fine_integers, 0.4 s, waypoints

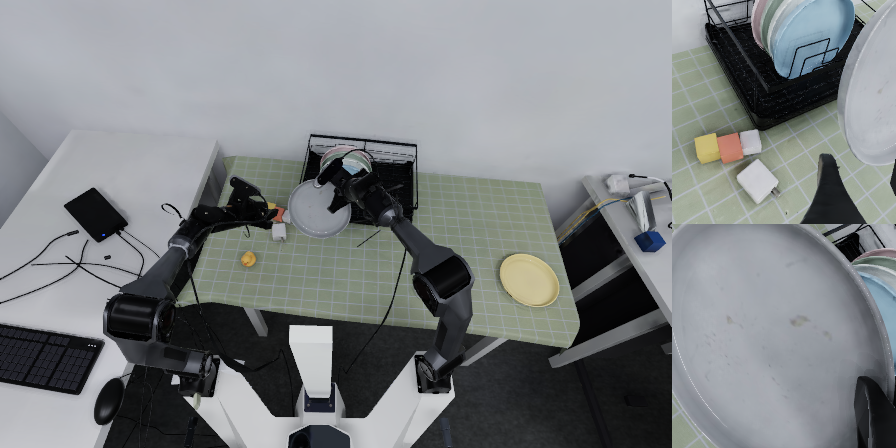R 438 -64 279, 59 23 -77, 68 -65 32, 6. L 381 135 264, 58 -56 -60, -62 -77 12, 34. Camera -191 -24 1073, 54 -3 -84, -1 -100 2
43774,-6372,27867,26115,12829,10362,578,38071,13451,26409,23841,-7647,11239,3431

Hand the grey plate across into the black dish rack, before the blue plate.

48379,-6705,30771,22230,13760,9552,0,37315,15778,26737,21949,-7683,11980,3536
